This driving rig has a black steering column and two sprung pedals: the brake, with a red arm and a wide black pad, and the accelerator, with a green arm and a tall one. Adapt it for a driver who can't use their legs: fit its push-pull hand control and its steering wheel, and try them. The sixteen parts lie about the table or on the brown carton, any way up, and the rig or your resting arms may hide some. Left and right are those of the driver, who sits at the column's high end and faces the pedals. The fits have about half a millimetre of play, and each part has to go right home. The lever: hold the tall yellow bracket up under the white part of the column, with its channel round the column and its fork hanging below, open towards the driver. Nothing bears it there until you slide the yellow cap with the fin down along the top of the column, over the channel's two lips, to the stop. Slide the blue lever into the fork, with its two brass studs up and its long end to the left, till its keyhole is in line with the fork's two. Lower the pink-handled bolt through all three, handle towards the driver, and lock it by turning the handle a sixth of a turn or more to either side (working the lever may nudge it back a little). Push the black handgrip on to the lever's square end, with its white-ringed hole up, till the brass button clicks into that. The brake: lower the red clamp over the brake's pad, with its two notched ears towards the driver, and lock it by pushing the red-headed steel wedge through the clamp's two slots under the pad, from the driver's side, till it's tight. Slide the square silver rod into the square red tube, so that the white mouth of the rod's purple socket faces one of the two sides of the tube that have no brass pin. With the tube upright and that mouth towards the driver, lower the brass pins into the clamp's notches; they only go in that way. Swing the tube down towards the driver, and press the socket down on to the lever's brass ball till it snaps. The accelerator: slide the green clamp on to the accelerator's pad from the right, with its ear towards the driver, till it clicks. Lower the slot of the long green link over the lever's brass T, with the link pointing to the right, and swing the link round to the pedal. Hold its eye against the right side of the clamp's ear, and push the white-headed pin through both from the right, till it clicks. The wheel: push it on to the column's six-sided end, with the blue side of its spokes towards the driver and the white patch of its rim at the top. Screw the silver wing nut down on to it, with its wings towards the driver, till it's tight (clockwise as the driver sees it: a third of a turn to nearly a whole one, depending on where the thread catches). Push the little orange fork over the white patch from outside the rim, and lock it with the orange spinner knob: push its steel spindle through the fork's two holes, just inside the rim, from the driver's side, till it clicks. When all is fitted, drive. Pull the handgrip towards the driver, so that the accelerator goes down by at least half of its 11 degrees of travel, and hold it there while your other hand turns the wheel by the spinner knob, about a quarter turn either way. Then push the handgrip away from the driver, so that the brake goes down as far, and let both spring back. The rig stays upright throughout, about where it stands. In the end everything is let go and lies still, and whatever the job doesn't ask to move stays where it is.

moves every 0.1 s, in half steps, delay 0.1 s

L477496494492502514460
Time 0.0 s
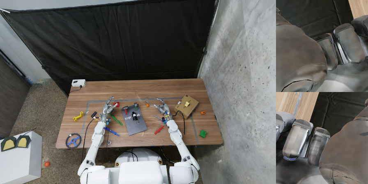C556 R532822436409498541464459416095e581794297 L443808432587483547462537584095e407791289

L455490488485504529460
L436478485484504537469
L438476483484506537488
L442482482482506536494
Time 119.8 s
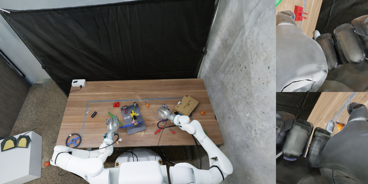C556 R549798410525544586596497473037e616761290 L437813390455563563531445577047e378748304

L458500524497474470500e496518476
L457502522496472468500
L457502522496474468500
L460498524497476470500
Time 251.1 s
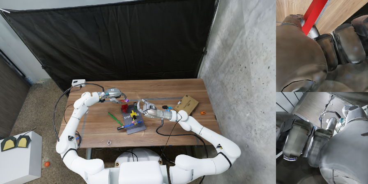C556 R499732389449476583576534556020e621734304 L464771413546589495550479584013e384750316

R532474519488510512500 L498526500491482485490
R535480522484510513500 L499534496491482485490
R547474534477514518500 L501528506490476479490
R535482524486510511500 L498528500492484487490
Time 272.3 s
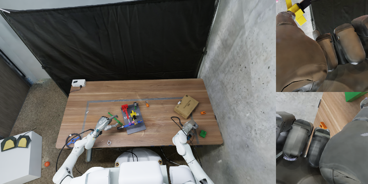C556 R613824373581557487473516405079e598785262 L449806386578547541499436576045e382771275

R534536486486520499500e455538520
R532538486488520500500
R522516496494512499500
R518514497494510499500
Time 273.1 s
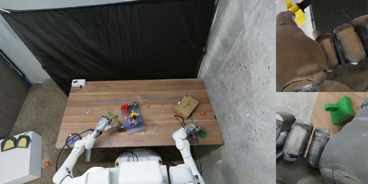C556 R622835368577552464455504411079e586794267 L449806386578547541499436576045e382771275

R512508498496506501500e467516508
R510508498498506500500e459520508
R509510496498506500500
R512508498498506500500
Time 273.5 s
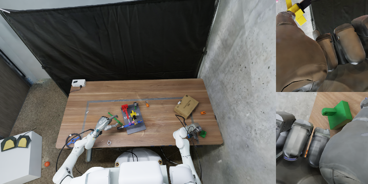C556 R624837367576551459452502412079e581797268 L449806386578547541499436576045e382771275

R506502501e477510508
Re478508504
hold
R503496504
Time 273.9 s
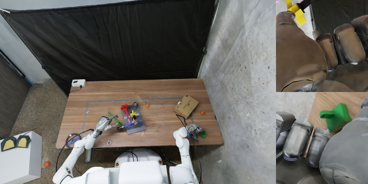C556 R625838366575551457450501414079e578798269 L449806386578547541499436576045e382771275

R501498504
R501498504
hold
hold
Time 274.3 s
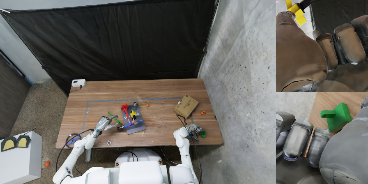C556 R625838367575551457450501414079e578798269 L449806386578547541499436576045e382771275

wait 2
R524504508498500498496
R546508518
R559508520
R552508515e493504518
R541506511e486506515
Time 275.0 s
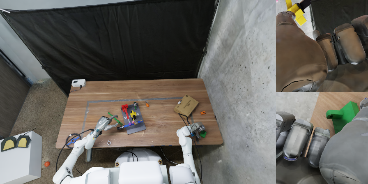C556 R633839370575550457450501413078e580798272 L449806386578547541499436576045e382771275

R523518504
R514520499
R506524497
R504520497
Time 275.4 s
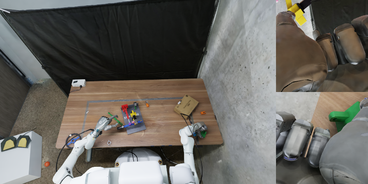C556 R638842371575550457450501413077e578799274 L449806386578547541499436576045e382771275

R502514498e480506502
R502512498e478508502
R502516498
R504516497
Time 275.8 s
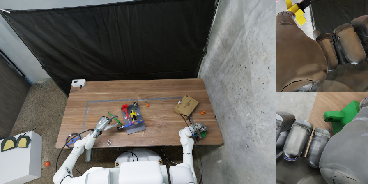C556 R638845371575550457450501413077e575799274 L449806386578547541499436576045e382771275

R502514498
R500508498
hold
hold
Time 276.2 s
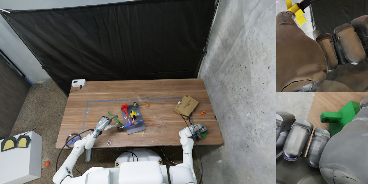C556 R639846371575550457450501414077e575800274 L449806386578547541499436576045e382771275

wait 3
R500502500498500500460
R500502500498500500460
R500500500500500502460
R500500500500500500460
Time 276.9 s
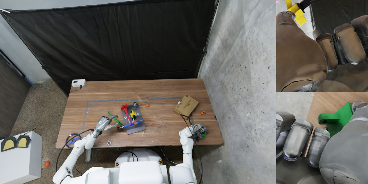C556 R639847371575550457450500414053e575800274 L449806386578547541499436576045e382771275

R500500500500500500460
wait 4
R500472500
R500444498
R470426491
